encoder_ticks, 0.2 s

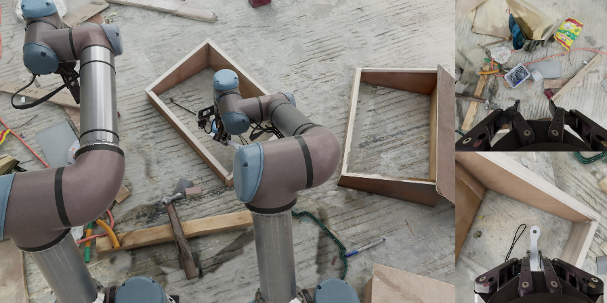R joints 104 -58 92 -123 -90 -47, 602 40 45, 0 0 -100, -87 49 0, 20. L joints 101 -76 73 -87 -89 70, 562 480 336, 0 0 -100, 86 51 0, 69. Camera -289 24 1305, 56 1 -83, 1 -100 0
3226,1386,3093,646,1023,1519,20,3194,1187,2874,1057,1030,2846,69

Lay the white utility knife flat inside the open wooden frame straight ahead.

3227,1403,3105,618,1023,1520,0,3194,1187,2874,1057,1030,2846,69
